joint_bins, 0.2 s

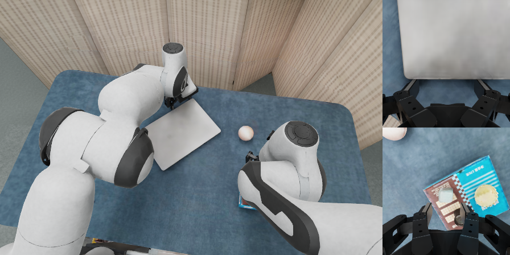R joints 35 -13 -36 -157 -14 146 -7, 388 -239 133, 0 0 -100, -45 -89 0, 44. L joints -20 49 10 -86 -14 133 86, 692 99 13, -2 -4 -100, -71 70 -1, 85. Camera 153 -42 897, 43 7 -90, 17 -99 0

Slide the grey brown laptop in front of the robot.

128 128 128 128 128 128 128 134 126 126 126 126 130 128 133 255
